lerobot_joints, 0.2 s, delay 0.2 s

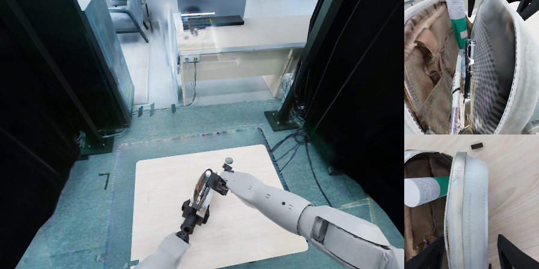R joints -35 -17 74 55 -118 -12 -35, 580 -3 93, 30 23 -93, -39 -86 -34, 54. L joints 10 12 -49 -38 20 -34 -8, 514 67 34, 88 -37 -30, -42 -90 -9, 89. Torso joints -124. Base. Camera 159 61 1036, 62 0 -78, 0 -100 1
{"right_j1.pos": -35.0, "right_j2.pos": -17.3, "right_j3.pos": 74.1, "right_j4.pos": 54.7, "right_j5.pos": -117.6, "right_j6.pos": -11.6, "right_j7.pos": -35.4, "right_grip.pos": 60, "left_j1.pos": 9.5, "left_j2.pos": 12.0, "left_j3.pos": -48.7, "left_j4.pos": -38.0, "left_j5.pos": 20.0, "left_j6.pos": -34.1, "left_j7.pos": -7.6, "left_grip.pos": 99, "t1.pos": -124.4, "forward.pos": 0.0, "left.pos": 0.0, "turn_left.pos": 0.0}

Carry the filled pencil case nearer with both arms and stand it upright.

{"right_j1.pos": -35.0, "right_j2.pos": -17.3, "right_j3.pos": 74.1, "right_j4.pos": 54.7, "right_j5.pos": -117.6, "right_j6.pos": -11.6, "right_j7.pos": -35.3, "right_grip.pos": 52, "left_j1.pos": 9.6, "left_j2.pos": 11.9, "left_j3.pos": -48.7, "left_j4.pos": -38.3, "left_j5.pos": 20.2, "left_j6.pos": -33.9, "left_j7.pos": -7.6, "left_grip.pos": 91, "t1.pos": -124.4, "forward.pos": -0.1, "left.pos": 0.0, "turn_left.pos": 0.0}
